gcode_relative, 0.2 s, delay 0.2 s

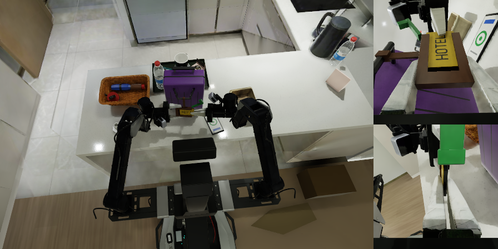R 394 -41 149, 19 97 -14, 89 -23 -40, 5. L 412 28 144, -6 -100 1, -40 2 -92, 58. Camera -141 27 1065, 46 -3 -89, -10 -100 -2

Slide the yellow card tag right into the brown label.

T1 G91 G1 X1.1 Y5.1 Z-1.0 A0.0 B0.0 C0.0 S0.0
T2 G91 G1 X0.0 Y0.0 Z0.0 A0.0 B0.0 C0.0 S17.3
